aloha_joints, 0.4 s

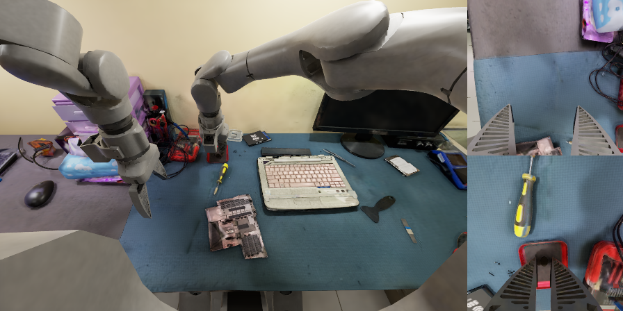R joints 22 8 -123 -52 -3 23 57, 429 93 21, 22 -1 -98, 5 100 0, 25. L joints -76 60 157 -146 132 -53 38, 171 245 116, 0 0 -100, 100 -9 0, 114. Base. Head 0 44. Camera -119 24 571, 70 0 -72, 0 -100 -1
[-1.325, 1.055, 2.746, -2.551, 2.310, -0.923, 0.664, 0.95, 0.388, 0.141, -2.143, -0.903, -0.055, 0.405, 0.991, 0.21, 0.000, 0.000, 0.000, 0.000, 0.777]

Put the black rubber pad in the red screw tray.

[-1.325, 1.055, 2.746, -2.551, 2.310, -0.923, 0.664, 0.96, 0.389, 0.140, -2.143, -0.903, -0.058, 0.400, 0.989, 0.21, 0.000, 0.000, 0.000, 0.000, 0.776]
